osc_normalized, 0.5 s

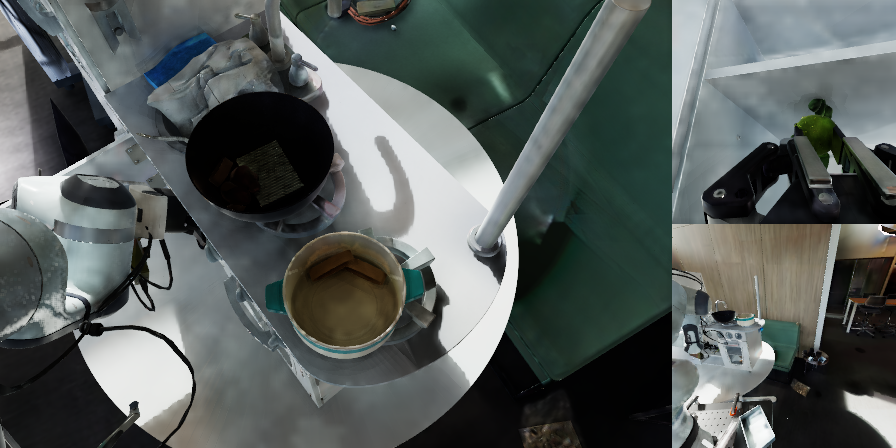R 694 242 4, 68 -35 -65, 45 89 0, 30. Camera 487 -178 805, 34 30 -89, 64 -77 -1

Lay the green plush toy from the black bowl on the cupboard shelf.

[-0.001, 0.002, 0.003, -0.004, 0.003, 0.004, 1.00]
